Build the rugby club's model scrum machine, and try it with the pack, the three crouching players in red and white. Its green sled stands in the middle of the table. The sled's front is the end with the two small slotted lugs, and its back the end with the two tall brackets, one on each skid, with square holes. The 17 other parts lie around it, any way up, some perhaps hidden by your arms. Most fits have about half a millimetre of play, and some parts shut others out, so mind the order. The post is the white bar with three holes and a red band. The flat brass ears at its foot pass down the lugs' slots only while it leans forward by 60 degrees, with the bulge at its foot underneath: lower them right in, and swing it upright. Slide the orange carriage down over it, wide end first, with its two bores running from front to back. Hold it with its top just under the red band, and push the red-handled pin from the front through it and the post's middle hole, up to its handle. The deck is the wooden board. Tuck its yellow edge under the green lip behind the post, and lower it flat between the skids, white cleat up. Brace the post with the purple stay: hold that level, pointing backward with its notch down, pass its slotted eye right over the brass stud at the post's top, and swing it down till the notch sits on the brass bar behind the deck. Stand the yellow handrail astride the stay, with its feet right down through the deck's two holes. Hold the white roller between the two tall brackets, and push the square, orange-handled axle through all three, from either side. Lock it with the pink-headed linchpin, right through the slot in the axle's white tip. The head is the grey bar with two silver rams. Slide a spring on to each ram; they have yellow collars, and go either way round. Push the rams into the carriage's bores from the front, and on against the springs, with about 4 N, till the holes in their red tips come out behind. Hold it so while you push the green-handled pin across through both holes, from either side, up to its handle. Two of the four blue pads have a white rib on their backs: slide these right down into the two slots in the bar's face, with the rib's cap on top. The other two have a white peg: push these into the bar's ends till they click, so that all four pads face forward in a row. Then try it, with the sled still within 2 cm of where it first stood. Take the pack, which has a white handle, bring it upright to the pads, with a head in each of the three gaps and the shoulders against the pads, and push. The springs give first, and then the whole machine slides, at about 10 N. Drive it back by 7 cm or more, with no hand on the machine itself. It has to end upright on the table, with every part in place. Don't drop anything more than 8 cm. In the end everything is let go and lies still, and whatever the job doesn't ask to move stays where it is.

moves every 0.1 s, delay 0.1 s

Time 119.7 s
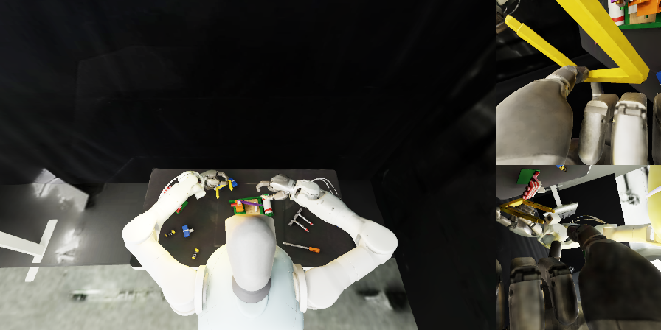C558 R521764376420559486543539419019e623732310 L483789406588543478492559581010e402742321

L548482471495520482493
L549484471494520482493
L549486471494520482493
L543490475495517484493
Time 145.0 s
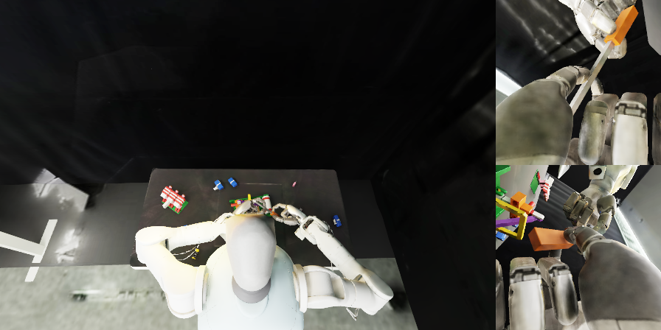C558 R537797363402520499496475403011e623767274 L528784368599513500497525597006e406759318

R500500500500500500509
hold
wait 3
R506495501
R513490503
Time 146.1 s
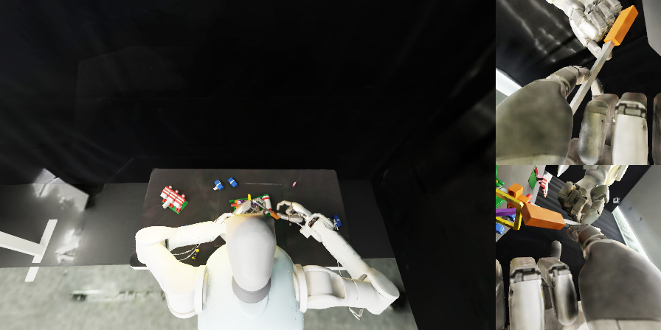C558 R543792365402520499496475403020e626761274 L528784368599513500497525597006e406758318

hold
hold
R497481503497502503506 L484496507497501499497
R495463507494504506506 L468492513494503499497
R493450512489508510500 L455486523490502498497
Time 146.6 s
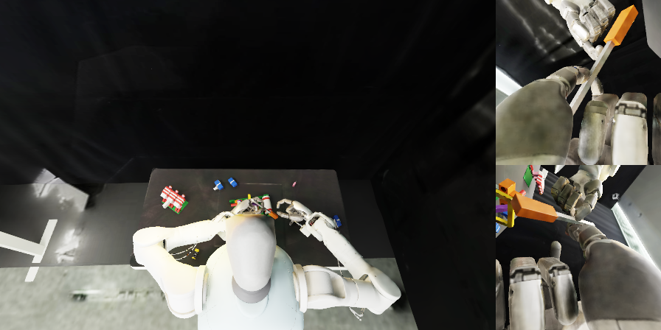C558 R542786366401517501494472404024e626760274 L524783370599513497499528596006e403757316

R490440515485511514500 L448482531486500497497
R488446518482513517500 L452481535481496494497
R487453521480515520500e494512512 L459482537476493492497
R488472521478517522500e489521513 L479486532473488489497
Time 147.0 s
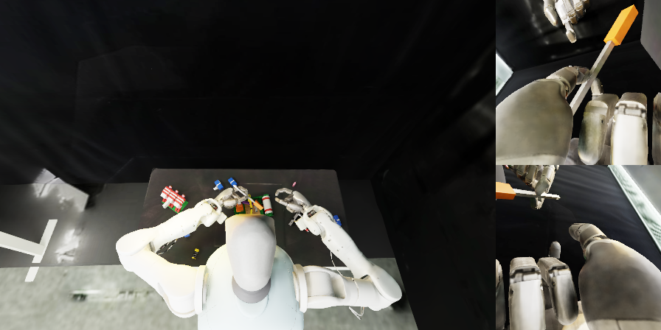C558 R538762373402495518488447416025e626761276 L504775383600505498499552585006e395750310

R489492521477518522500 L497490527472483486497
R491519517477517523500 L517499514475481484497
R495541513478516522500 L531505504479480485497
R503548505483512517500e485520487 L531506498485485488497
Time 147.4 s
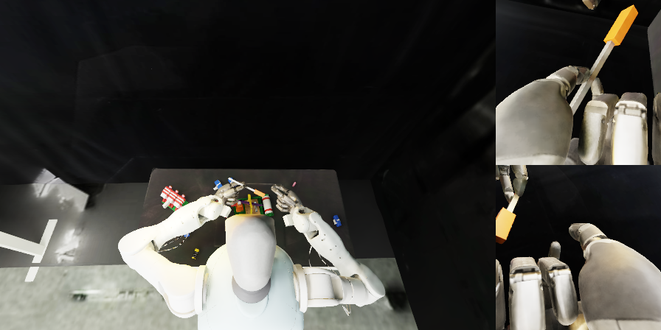C558 R534763382416475548492419442025e619773278 L505773394596488526495582557006e398752312

R510547498488508512500e494507482 L527505495491489491497
R510531495494505505500 L519505496495492494497
R507515493497501502500 L514500496498496495497
R503505496 L507499498499498497497
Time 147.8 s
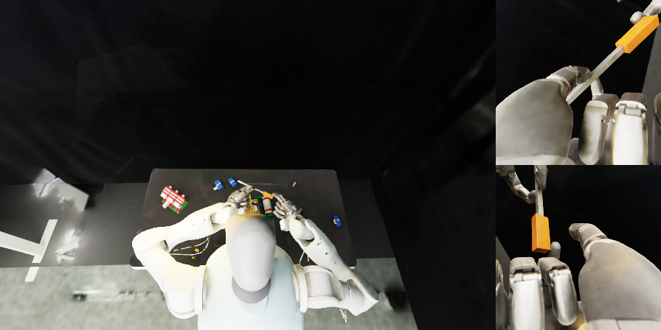C558 R537778382426471561499411455025e614778273 L514775392589482543496589545007e406761315

R500503498 L503498499
R499502499 L501497500
R499502499 L501497500
L501497499
L501498499
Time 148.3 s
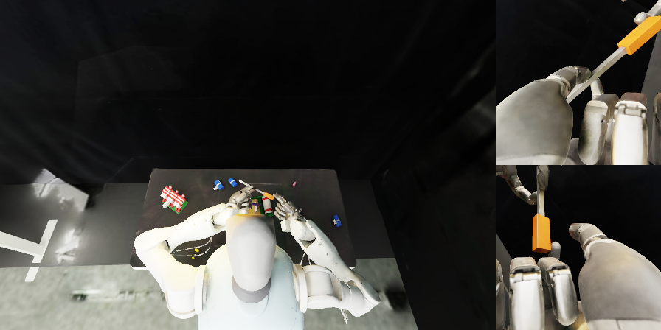C558 R538778381426470561499411455025e615777272 L515775392588481544497590544007e407762316

hold
hold
hold
R510508506504500500500 L495485506499498499497
R520515514509499501500 L491471511498496499497
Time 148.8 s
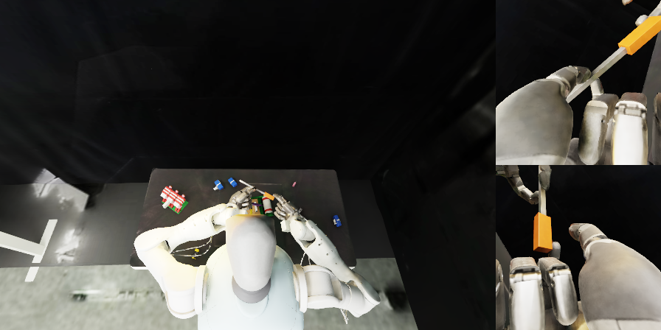C558 R539779382426470560499411455025e615778272 L515774392588480544498590544007e407762316

R517525524516497494500 L487459519498491500497
R511531531522495488500 L485454524497488501497
R493531531521493485500 L485468526497486502497
R476530530519492482500 L485484527498485503497
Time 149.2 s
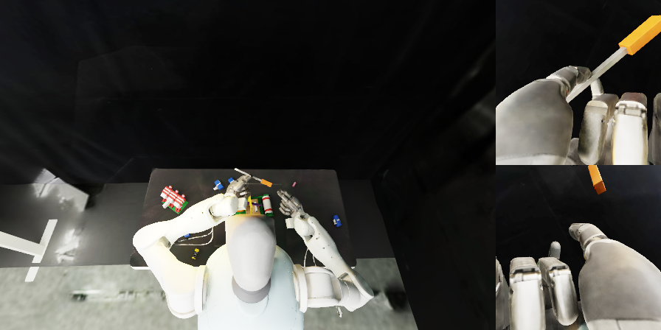C558 R544793392418466547493425434025e610782279 L510756401580482557492591541007e407757320

R463521525512494486500 L483511521499488502497
R455512519505496491500 L478531518500490500497e499496500
R455503509495500501500 L479554506497498495497e491504490
R458493501488504511500 L477556500497503491497
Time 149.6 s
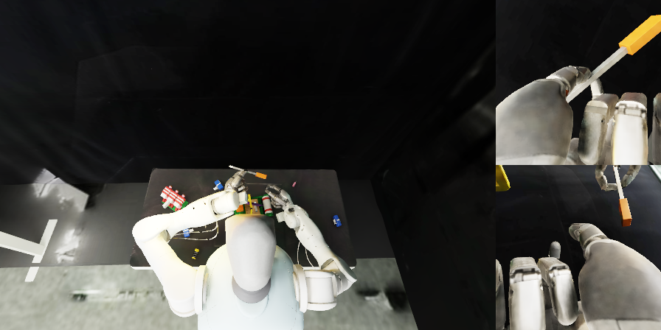C558 R528802401410476537486436425025e600788292 L503763409571482568488592538007e407749324

R469488495485505516500e485510497 L479551496496505491497
R479485492483506519500e489508492 L482542494497506492497
R488487492485506517500 L487529495498505494497
R493489492488505515500 L492519496498504497497
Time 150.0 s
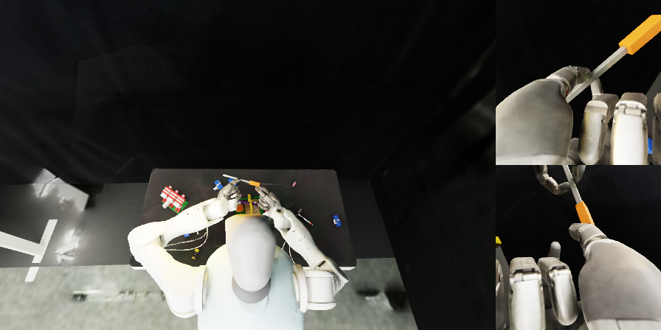C558 R516796399421465550499418442025e593792290 L495782408573474563503594535007e403753318

R498492494491504511500 L496509498
R501495495494503507500 L498505499
R502497498498502503500 L500503499
L500503499
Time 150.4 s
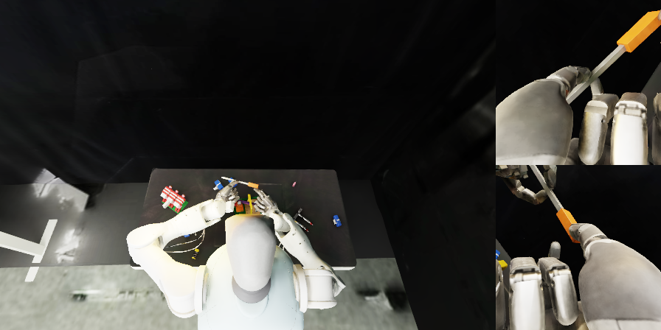C558 R515793397429461558509413452025e591794286 L493785408574473562506594534007e402753316

L499503500
L499502500
hold
hold
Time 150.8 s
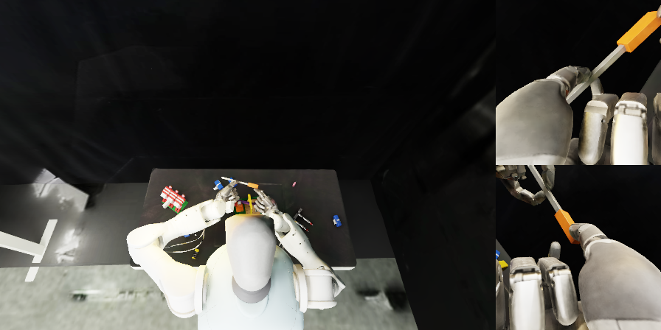C558 R515793397429461559509412452025e590795286 L493785408574474562505594534006e402753316

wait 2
R496495503498500498500
R491489506496501496500
R487489508498500497500
R485491510
R488493509
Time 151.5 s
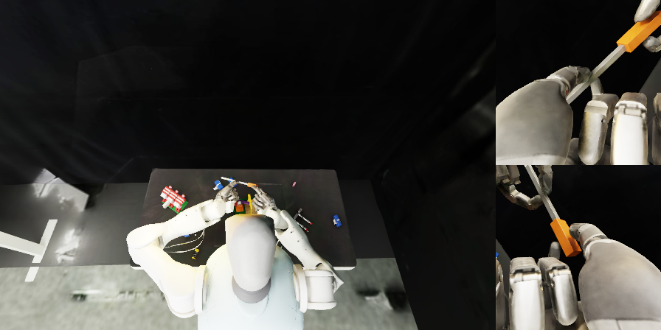C558 R511790400428466561505411455025e589794290 L493786408574474562505594533006e402753316

R491495507
R495498503
hold
hold
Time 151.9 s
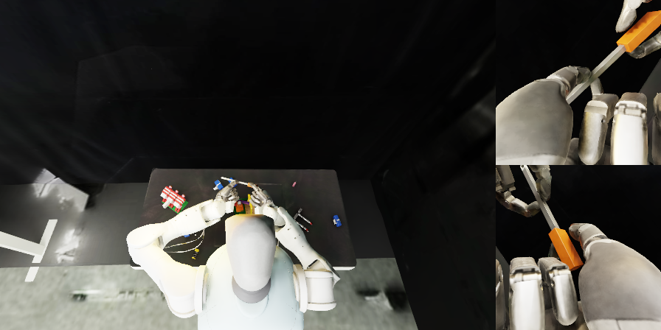C558 R508788402428465560505411455025e586794294 L493786408574474562505594533006e402753316

hold
R500500500500500500474
R500500500500500500474
R499500500500500500493
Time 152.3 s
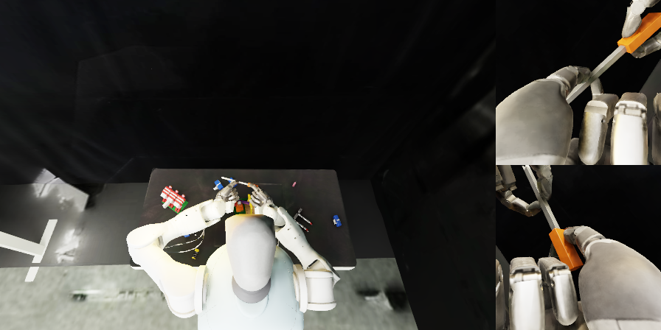C558 R508788402428466561505411455011e586794294 L493786408574474562505594534006e402753316

R500500500500500500493
R500500500500500500493
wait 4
L501500500500500500515
L501500500500500500515
L500500500500500500508
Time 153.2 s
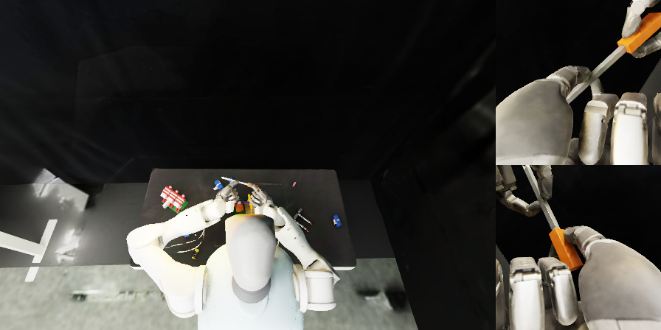C558 R508788402428466561505411455011e586795294 L493786408574474562505594533011e402753316

hold
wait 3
L494501494
L489503488
L487504487
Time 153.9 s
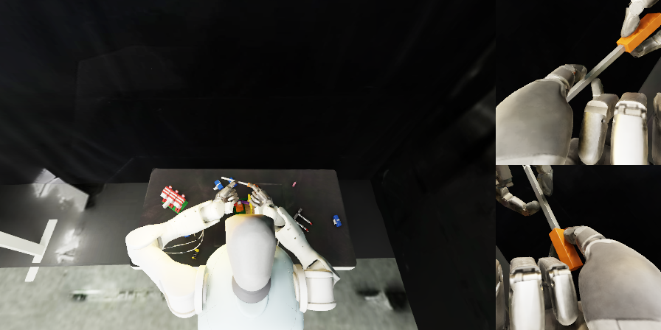C558 R508788402428466560505411455011e586795294 L492786406574474562505594533016e400753315

L487503487
L493502493
L498501499
hold
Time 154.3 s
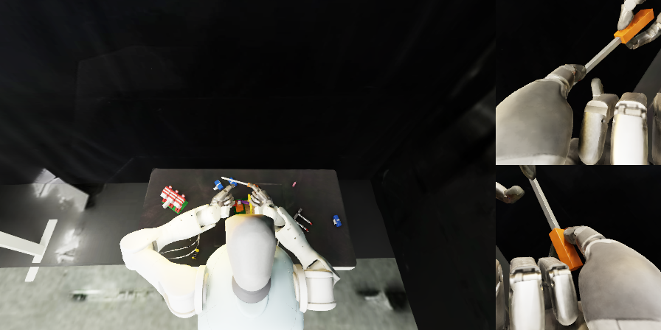C558 R508788402428466560505411455011e586795293 L488787402574474562505594533016e397752311

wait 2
R513500497497501507493
R527500493495502513493
R538503486491504520493
R544505481487505526493
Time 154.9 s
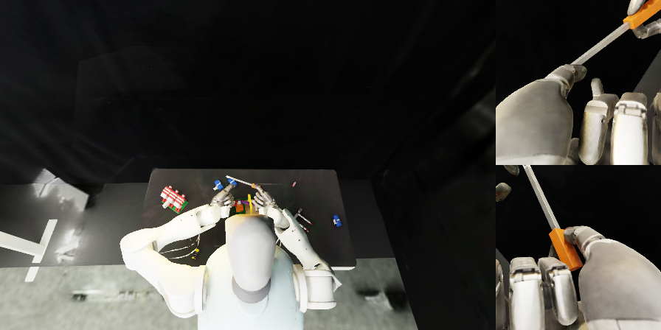C558 R516788400435459564517410460011e588795287 L488787402574474562505594533016e397752311

R541509476484505527493
R537510473483505527493
R532514469481505527493
R527516467480505527493e498494455
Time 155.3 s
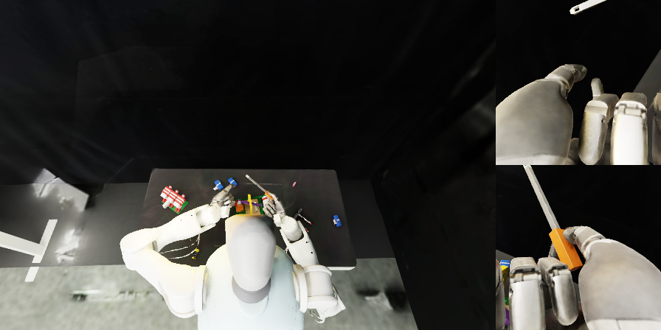C558 R534791389460454579552417479011e588796267 L488787402574474562505594533016e397752311

R523519466478505526493e496491456
R520522465477505524493
R515524463477506523493
R512527462476506522493
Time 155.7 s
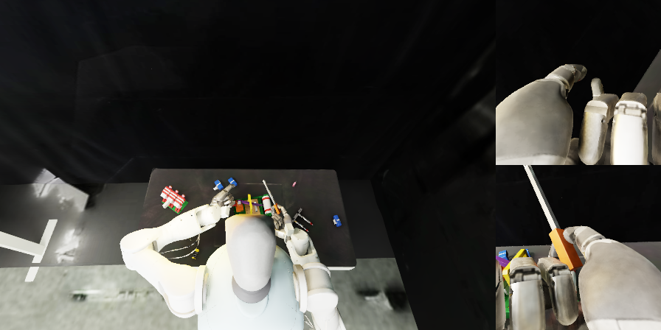C558 R544799375482472594580440498011e584792248 L488787402574474562505594533016e397752311

R509530461475505520493e488484464
R506530461475504518493e491483469
R503532461474504516493
R500534460474503515493
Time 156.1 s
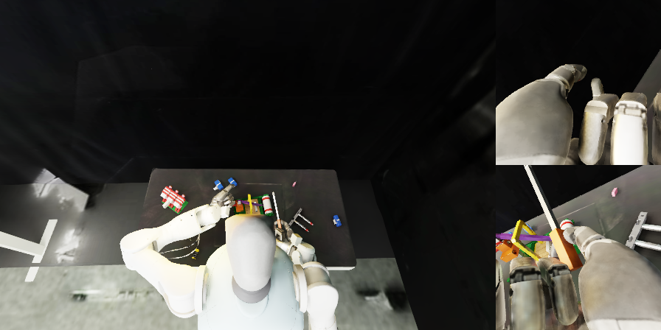C558 R547812358493506600594468509011e578786233 L488787402574474562505594533016e397752311

R498535461474502514493e493487483
R497536462474501512493e506488489
R497533469478499508493
R497528477482499506493
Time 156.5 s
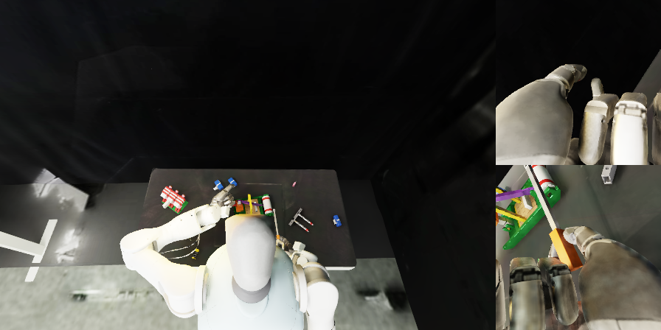C558 R546828342491542590599492514011e575782227 L488787402574474562505594533016e397752311

R497519489488499503493
R498511499494498501493e519502511
R499505502e515501508
hold
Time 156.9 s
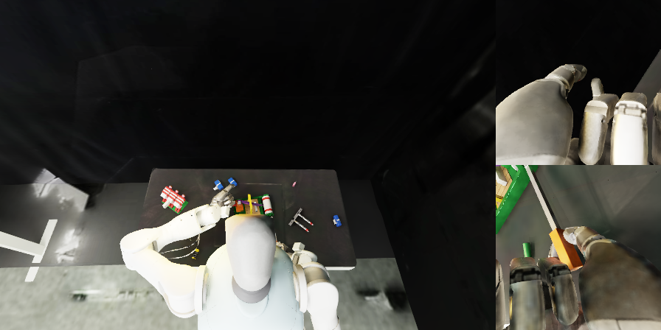C558 R545835338486555583599500516011e582781229 L488787402574474562505594533016e397752311

hold
hold
R499500500500500501493
R499501501500499503493
R499502502500498504493e525496510
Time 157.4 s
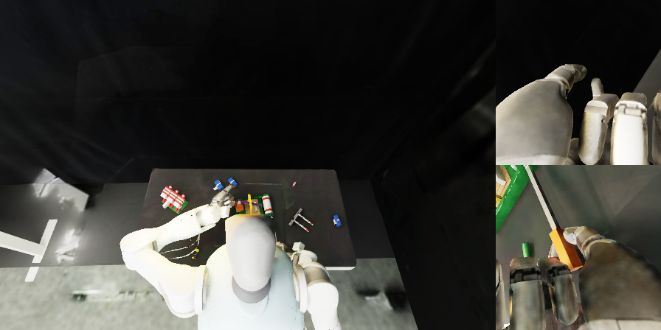C558 R545836339485555582599501517011e584781230 L488787402574474562505594533016e397752311

R499502503501498503493e531494513
R500502504501498502493
R499501505500499503493
R498500506e519498513
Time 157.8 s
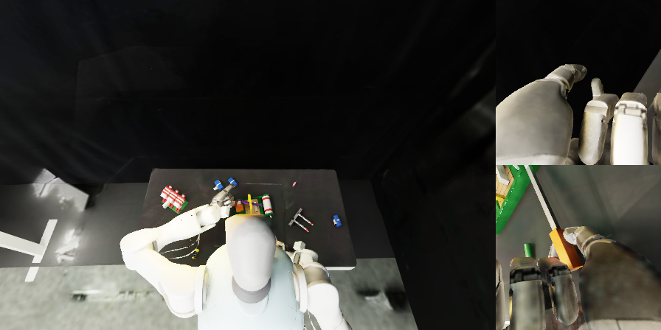C558 R545837340481553582598505519011e592781234 L488787402574474562505594533016e397752311

R498500507e525495516
R500500506
R500500506
R499501506e516497514
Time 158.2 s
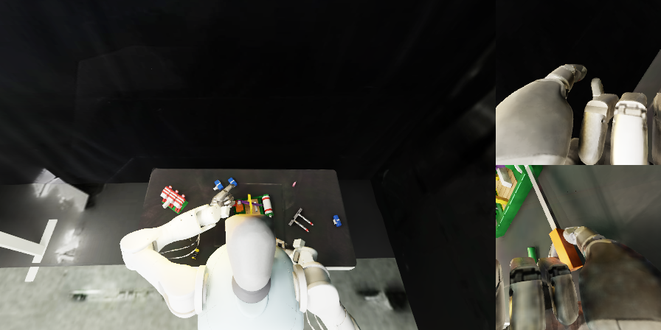C558 R544837343480553582598506520011e598780239 L488787402574474562505594533016e397752311

R499501506e522494517
R500500506
R500499506
R500499504e508498508
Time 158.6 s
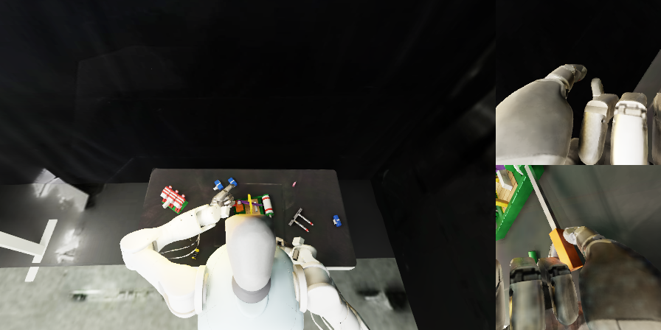C558 R544837345480553582598506520011e603779244 L488787402574474562505594533016e397752311

Re508497506
hold
hold
hold
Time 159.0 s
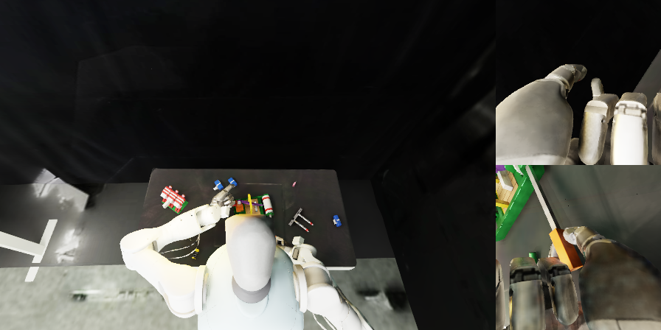C558 R544837346480553582598506520011e605779245 L488787402574474562505594533016e397752311

R501500502501499500493
R501500502
hold
Re507497505
Re507497505
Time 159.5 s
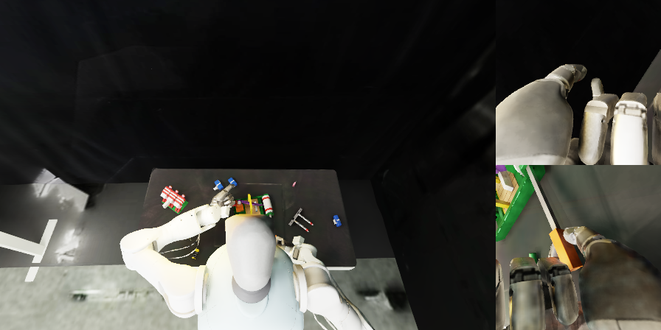C558 R544837346480553582598506520011e605779246 L488787402574474562505594533016e397752311

hold
hold
hold
hold
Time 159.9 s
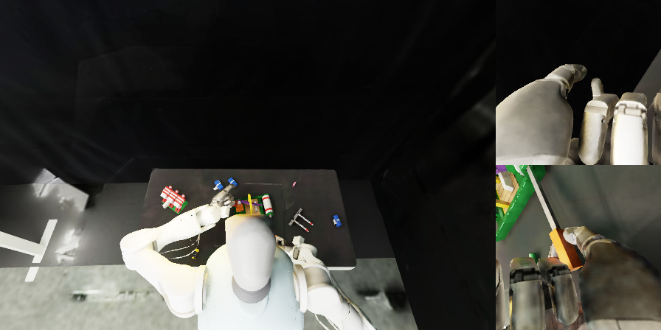C558 R544837346479553582598506521011e606778246 L488787402574474562505594533016e397752311

hold
hold
R500501501
hold
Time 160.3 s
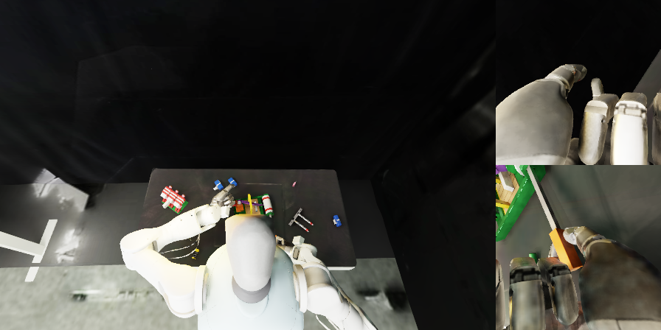C558 R544837346479553582598506521011e607778247 L488787402574474562505594533016e397752311

hold
Re505497504
Re505497504
hold
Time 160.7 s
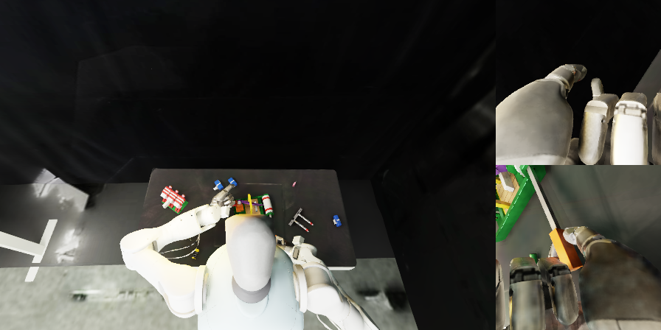C558 R544837347479553582598506521011e608778248 L488787402574474562505594533016e397752311

hold
hold
hold
R499501508
R498502516502500500493
